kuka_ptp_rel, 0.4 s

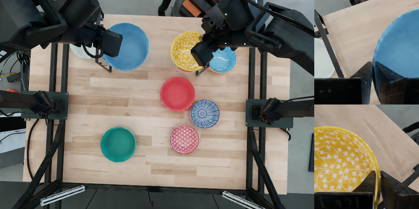R joints -35 92 93 -60 0 7, 234 -140 256, 30 43 -85, 75 -66 -8, 5. L joints 35 92 100 -74 -6 -32, 220 172 279, 31 -26 -92, -39 -91 12, 4. Camera 3 -6 799, 2 1 -100, 3 -100 -1

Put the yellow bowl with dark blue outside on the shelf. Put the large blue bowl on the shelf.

R: PTP_REL {A1 -3.25, A2 6.94, A3 5.12, A4 1.57, A5 0.92, A6 0.49}
R: GRIP(0.0)
L: PTP_REL {A1 6.99, A2 2.60, A3 -0.40, A4 3.26, A5 1.80, A6 3.49}
L: GRIP(0.0)
